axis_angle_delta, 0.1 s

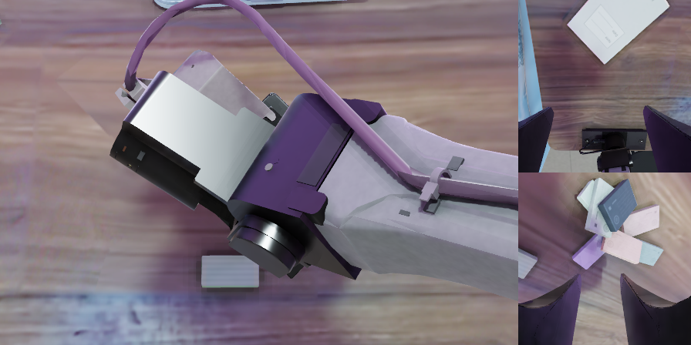R 208 -78 48, 43 -4 -90, 65 -68 34, 38. L 274 359 306, 45 1 -89, 3 -100 0, 87. Camera 0 -28 708, 34 -1 -94, 1 -100 1

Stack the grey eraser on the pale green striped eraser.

right position: 1.2 -0.3 0.7; rotation: -0.19 0.40 0.90 13.9; gripper: 3.8
left position: 0.0 0.0 0.0
